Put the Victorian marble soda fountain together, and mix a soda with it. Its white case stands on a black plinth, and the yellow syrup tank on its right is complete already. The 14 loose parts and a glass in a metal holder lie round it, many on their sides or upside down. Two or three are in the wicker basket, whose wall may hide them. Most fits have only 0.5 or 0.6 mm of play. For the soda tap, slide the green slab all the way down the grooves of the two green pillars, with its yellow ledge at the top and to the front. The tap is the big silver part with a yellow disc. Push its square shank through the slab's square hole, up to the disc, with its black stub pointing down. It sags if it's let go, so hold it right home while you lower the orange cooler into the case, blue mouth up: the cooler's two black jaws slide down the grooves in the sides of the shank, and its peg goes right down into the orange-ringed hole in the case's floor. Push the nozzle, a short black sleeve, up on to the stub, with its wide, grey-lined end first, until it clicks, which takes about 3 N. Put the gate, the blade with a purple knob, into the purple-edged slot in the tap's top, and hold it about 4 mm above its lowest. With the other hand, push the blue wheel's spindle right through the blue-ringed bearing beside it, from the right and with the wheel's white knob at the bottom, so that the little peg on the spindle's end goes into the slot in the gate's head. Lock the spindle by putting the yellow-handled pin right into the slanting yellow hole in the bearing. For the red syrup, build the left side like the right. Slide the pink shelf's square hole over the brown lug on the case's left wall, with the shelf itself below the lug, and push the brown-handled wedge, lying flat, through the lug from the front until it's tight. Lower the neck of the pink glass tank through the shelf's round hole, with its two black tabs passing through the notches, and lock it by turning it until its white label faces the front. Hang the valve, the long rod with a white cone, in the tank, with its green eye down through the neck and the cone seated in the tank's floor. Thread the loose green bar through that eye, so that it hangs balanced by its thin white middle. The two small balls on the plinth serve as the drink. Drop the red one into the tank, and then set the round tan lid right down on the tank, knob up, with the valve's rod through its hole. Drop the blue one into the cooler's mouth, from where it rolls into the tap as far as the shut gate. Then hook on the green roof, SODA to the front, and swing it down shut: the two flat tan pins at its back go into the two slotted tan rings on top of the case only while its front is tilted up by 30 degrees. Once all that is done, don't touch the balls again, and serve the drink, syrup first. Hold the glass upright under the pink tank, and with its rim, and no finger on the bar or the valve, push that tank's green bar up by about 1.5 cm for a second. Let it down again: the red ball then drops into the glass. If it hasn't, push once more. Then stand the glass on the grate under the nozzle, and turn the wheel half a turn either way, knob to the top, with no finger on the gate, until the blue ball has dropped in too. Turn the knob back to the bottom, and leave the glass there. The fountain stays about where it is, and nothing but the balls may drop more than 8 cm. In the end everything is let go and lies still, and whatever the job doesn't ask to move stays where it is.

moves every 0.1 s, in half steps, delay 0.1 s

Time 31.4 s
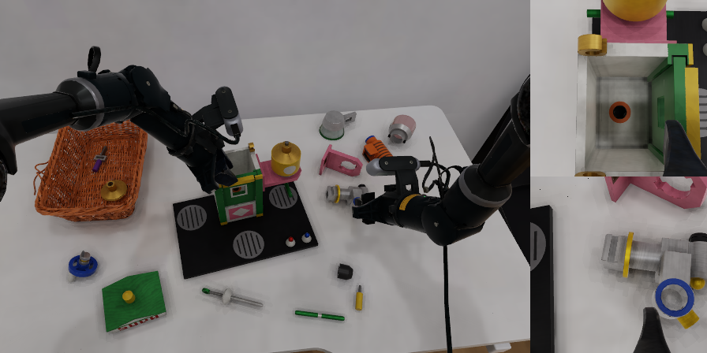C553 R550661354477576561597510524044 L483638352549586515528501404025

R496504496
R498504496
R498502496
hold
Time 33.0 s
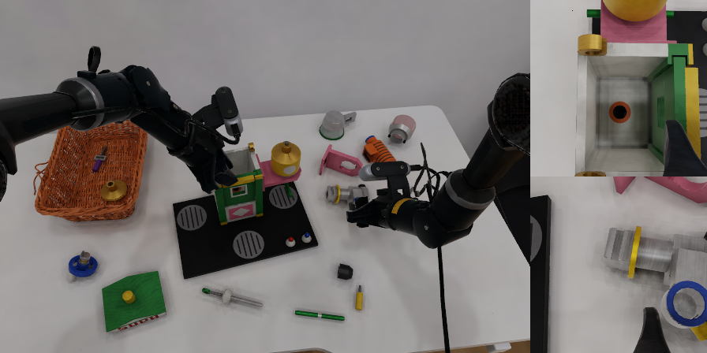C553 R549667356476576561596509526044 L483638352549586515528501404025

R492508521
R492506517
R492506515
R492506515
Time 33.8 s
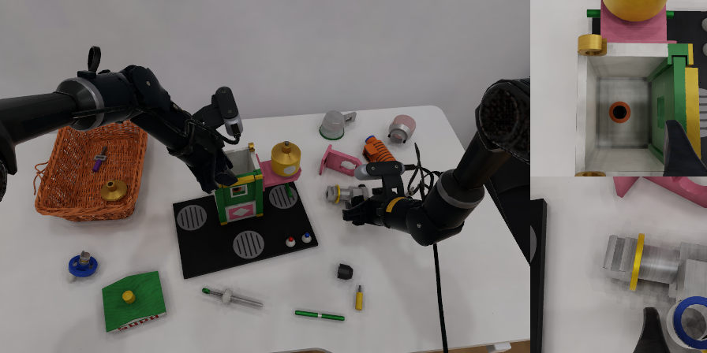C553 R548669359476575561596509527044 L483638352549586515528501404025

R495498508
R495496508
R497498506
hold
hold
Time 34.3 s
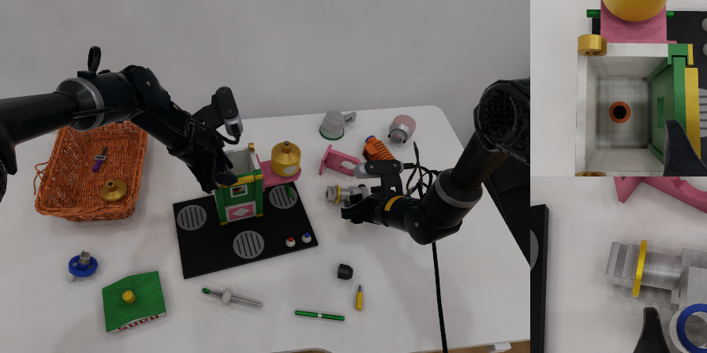C553 R547669360476575562596509526044 L483638352549586515528501404025

hold
hold
hold
hold
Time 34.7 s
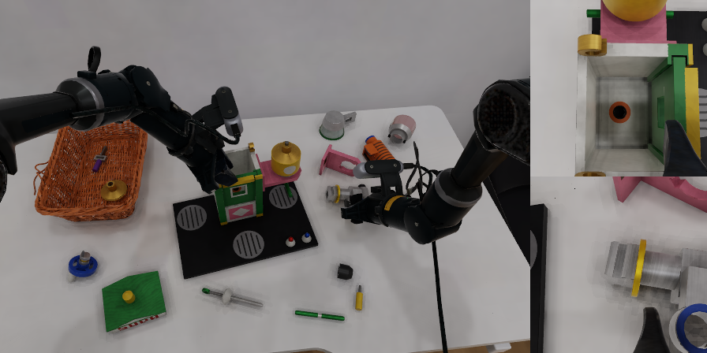C553 R547669360476575561596509526044 L483638352549586515528501404025

R502498500502500500460
R502498500502500500460
R502494500502500500472
R502488500502500500474
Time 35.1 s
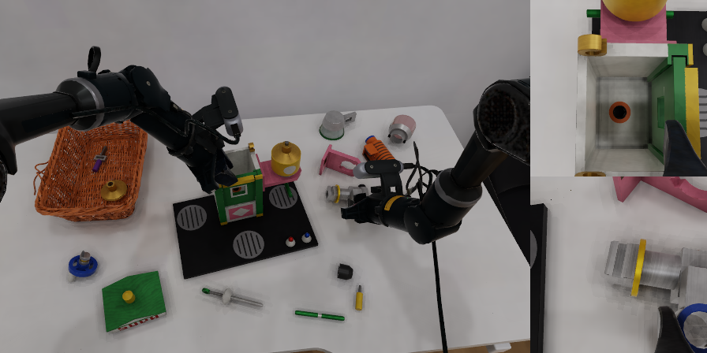C553 R547669360476575561596509526028 L483638352549586515528501404025

R502464500502500500474
R502442500502500500474
R500416502
R497402506
R497416506
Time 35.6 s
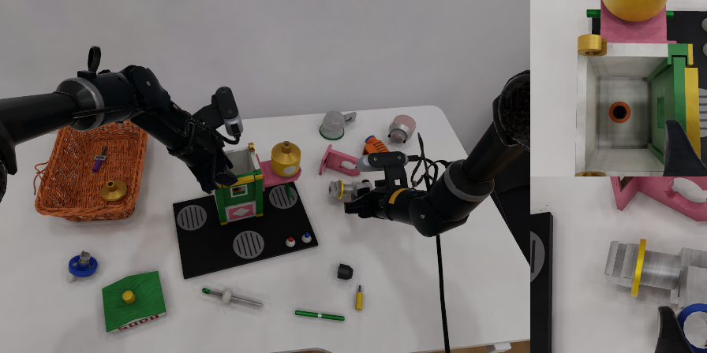C553 R548662359477576561596508526028 L483638352549586515528501404025

R498438502
R498464500
R498478500
R498484502
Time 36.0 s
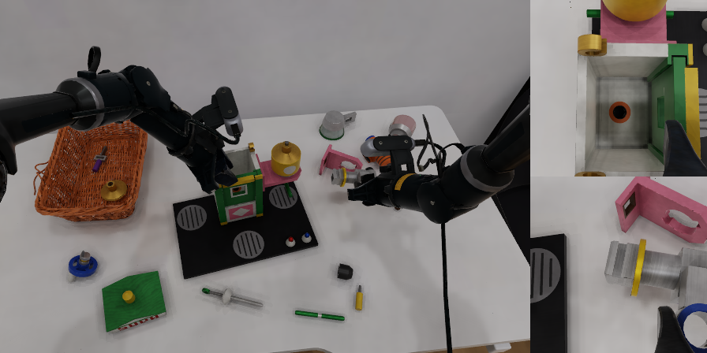C553 R548654359477576561596508526028 L483638352549586515528501404025

R498484504
R498484504
R498484504
R498486504
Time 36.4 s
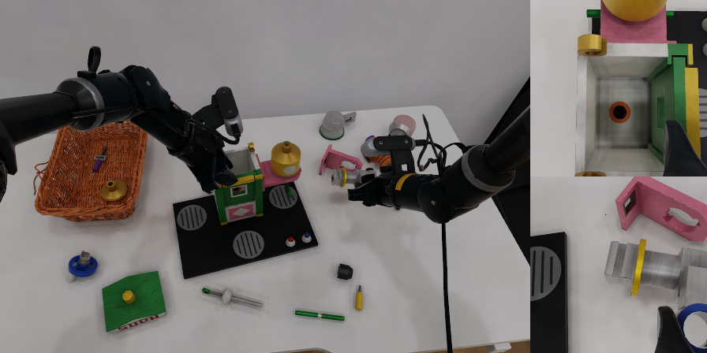C553 R548654359477576561596508526028 L483638352549586515528501404025

R497490506
R498494504
R498496504
R500496504
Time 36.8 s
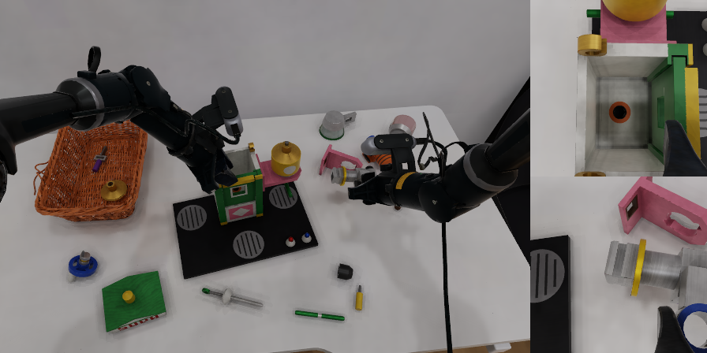C553 R548653359477575561596508526028 L483638352549586515528501404025

hold
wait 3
R508502497494508501490 L499498490503508508500
R515504491488518501490 L498498480504518517500
R527512477473540505490 L488492465506534535500
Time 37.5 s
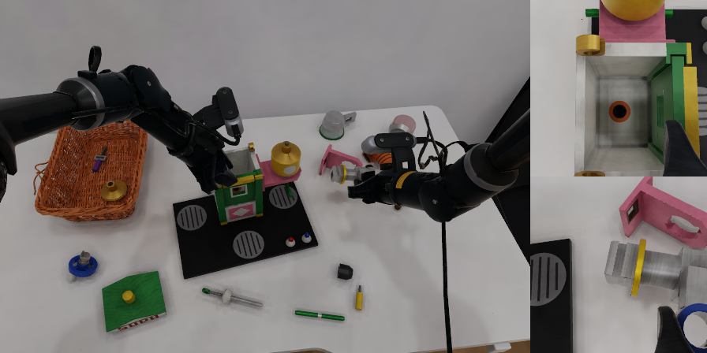C553 R548652359477575562596509525028 L483637352548587515526502403025

R534520463459558510490 L477488453509546547500
R515524447448566519490 L472484463509542545500
R494522439443568526490 L472480479510532537500
R457516433440564536490 L480486496508516521500
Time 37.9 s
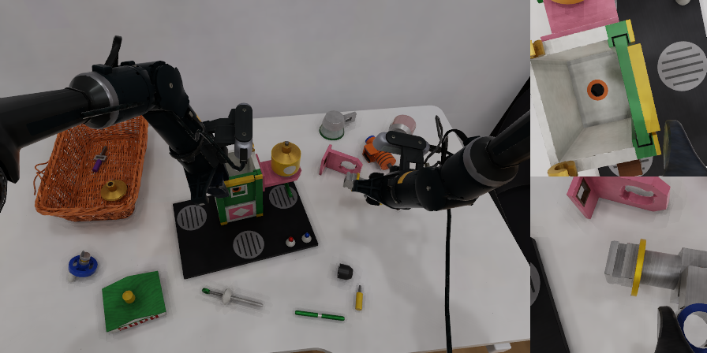C553 R552654354489586550598516493028 L480636345530595509501509400025

R431514431439560542490 L490490503505506511500
R401506431437556550490 L497494506
R378500431436550556490 L499494506
R360490437438544560490 L501494506
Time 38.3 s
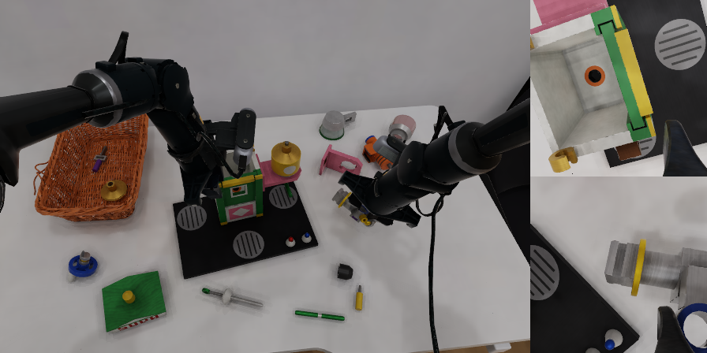C553 R541654344483595527584529454028 L478635344524597509495511401025

R349484440435538564490 L501494506
R345476448435534568490 L502496504
R344468456436532572490
R350458470438530574490
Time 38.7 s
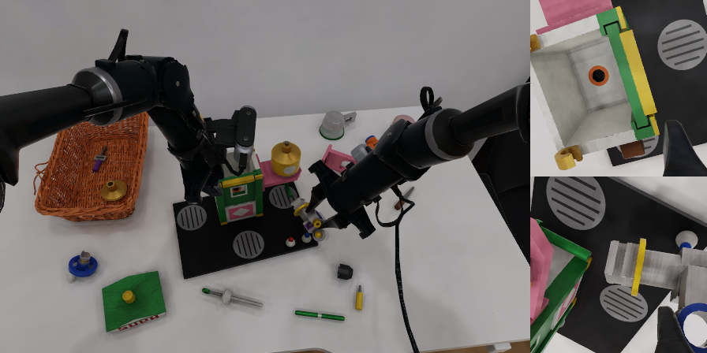C553 R519651339456589507559535427028 L478634345524597510495511401025

R359450483442530574490
R392452493455522562490
R422458498467516549490
R452472495479508532490
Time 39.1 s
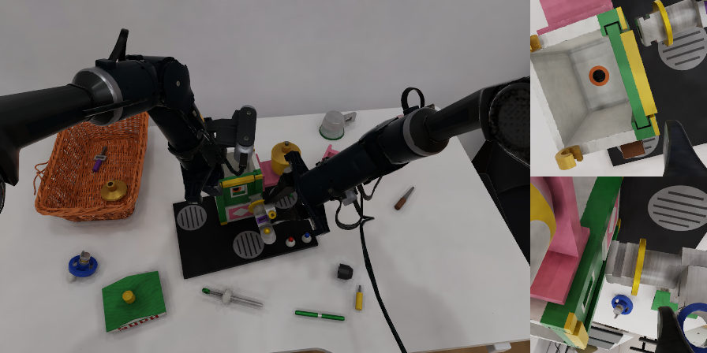C553 R500645339429570498533530410028 L478634345524597510495512401025

R471484491486502521490
R479490486491498513490
R484490484491496511490
R483490486491496511490
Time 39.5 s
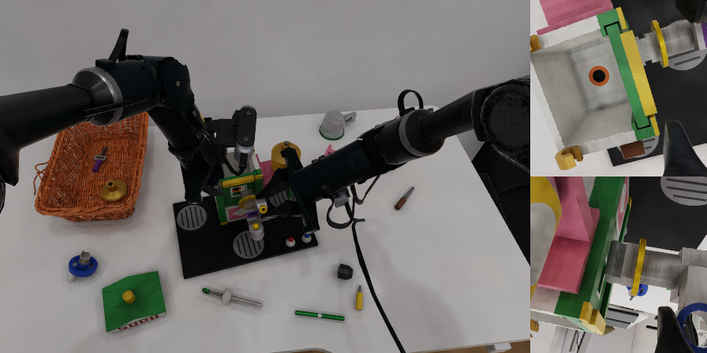C553 R497643339425566498527528408028 L478634345524597510495512401025

R485490486493496511490
R487492489493496509490
R491494491495498506490
R494496495
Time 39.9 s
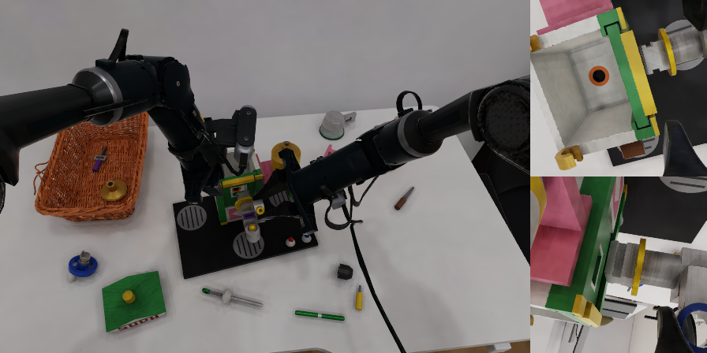C553 R496642338422563495527527408028 L478634345524597510495512401025

hold
hold
hold
R496500504
R493498509500498502490
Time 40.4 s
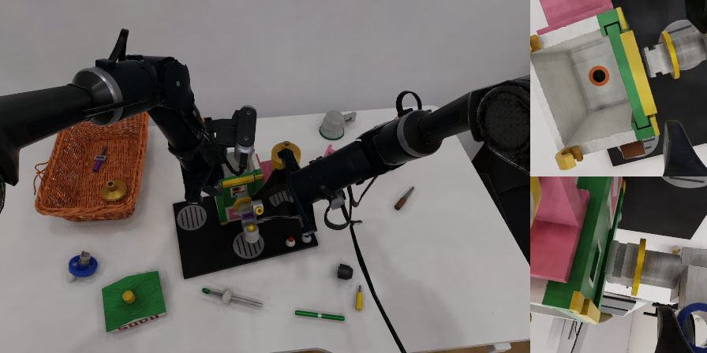C553 R495642338422562495527526407028 L478634345524597510495512401025

R495498510
R499500508
R500504502
R500506500
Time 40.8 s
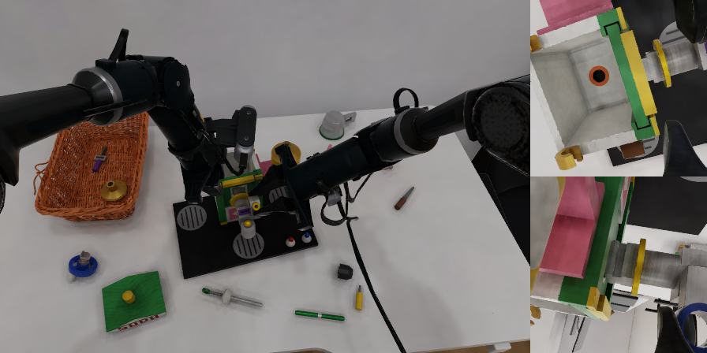C553 R494641340421561494527527407028 L478634345524597510495512401025

R500504500
R500502500
R502500502
R506500505
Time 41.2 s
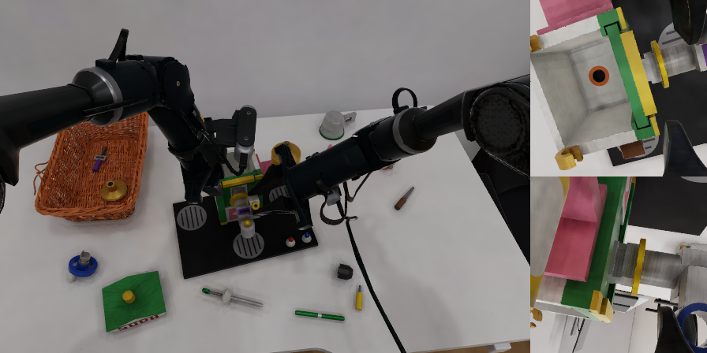C553 R494642340421561494527526407028 L478634345524597510495512401025

R506502505
R504504504
R500504502
R498502502
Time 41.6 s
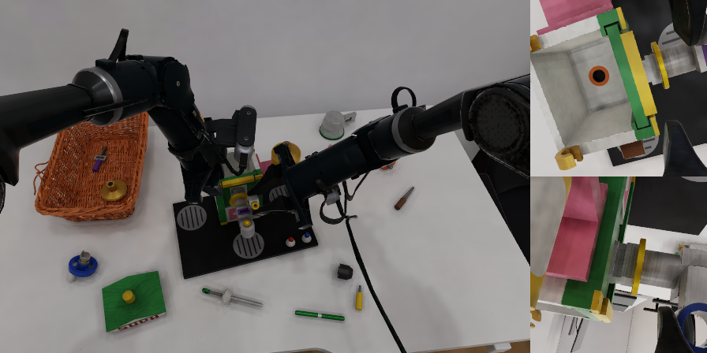C553 R494642340421561493528526407028 L478634345524597510495512401025

R501502506
R505500509
R505500509
R503500508
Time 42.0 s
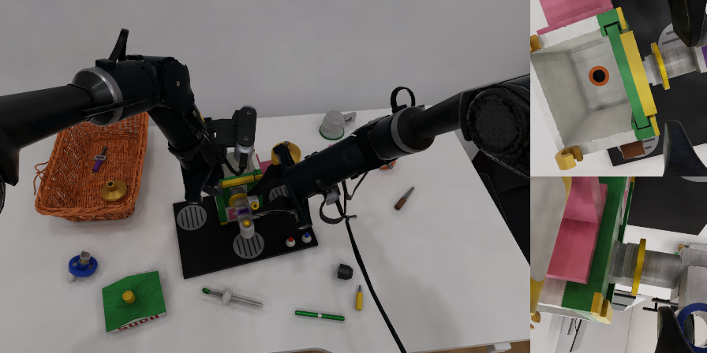C553 R493642340421561493528526407028 L478634345524597510495512401025

R503500506
R503500506
R503500506
R501500506
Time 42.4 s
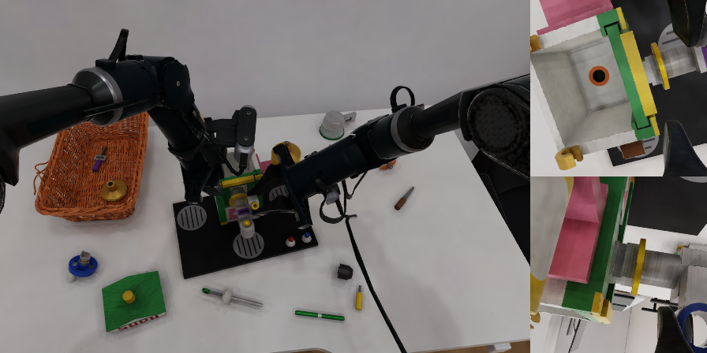C553 R493642340421561492529526408028 L478634345524597510495512401025

R501500506
R502500504
R502500504
R502500504
R502502504
R502502504
R502500504
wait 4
R500500496
R499502492
R499502488
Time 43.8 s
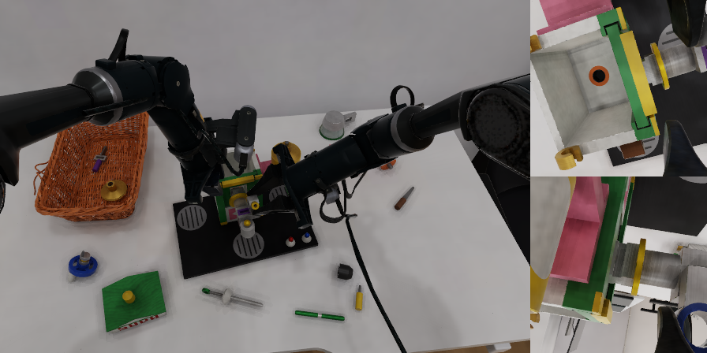C553 R493642340421561492529526408028 L478634345524597510495512401025

R504502484502502498490
R506500481
R504498482
R500496482
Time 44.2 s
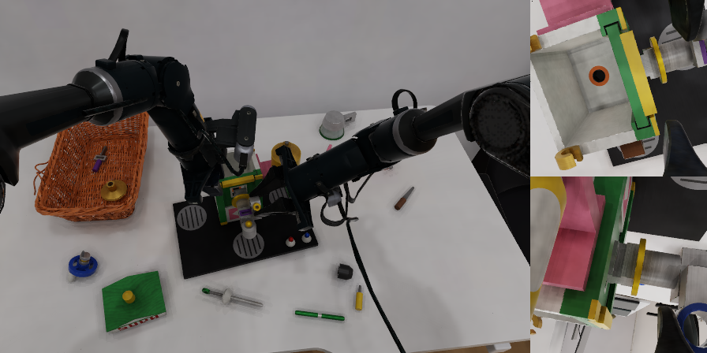C553 R494643340422562495526526407028 L478634345524597510495512401025

R498496482
R498496482
R498496482
R498496482
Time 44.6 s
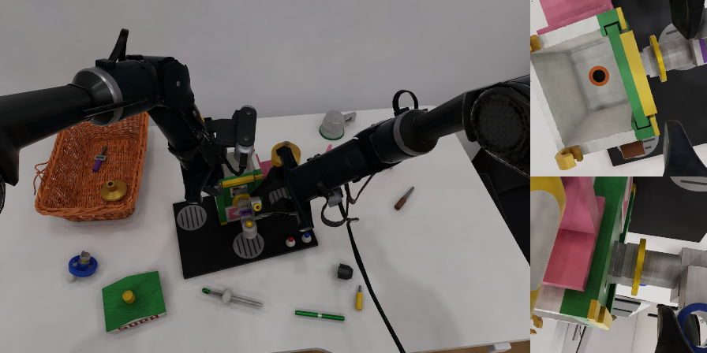C553 R495643340422562496526527407028 L478634345524597510495512401025

R498496484
R497498488
R497498490
R497498492
